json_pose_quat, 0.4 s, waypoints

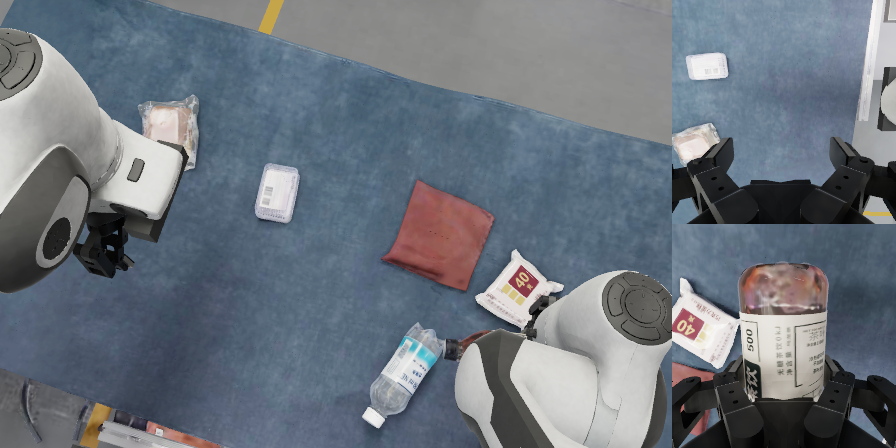R 326 -266 132, -1 1 -100, -99 -12 1, 63. L 329 240 323, 1 -1 -100, -100 1 -1, 85. Camera 147 -40 1019, 32 8 -94, 25 -97 0
{"right": {"position": [0.326, -0.266, 0.132], "rotation": [0.002, -0.749, 0.663, 0.009], "gripper": 0.063}, "left": {"position": [0.329, 0.240, 0.323], "rotation": [0.001, 0.703, -0.711, 0.007], "gripper": 0.085}}

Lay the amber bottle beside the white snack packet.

{"right": {"position": [0.322, -0.328, 0.095], "rotation": [0.000, -0.838, 0.546, 0.002], "gripper": 0.023}}
